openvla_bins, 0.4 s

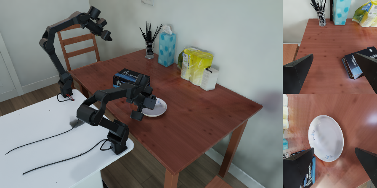R 24 71 1143, 33 37 87, -34 90 -25, 86. L -234 -385 1418, 54 29 79, 65 45 -61, 86. Camera 808, 0 -82 -57

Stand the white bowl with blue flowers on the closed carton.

122 138 131 130 129 140 255 128 128 128 128 128 128 255
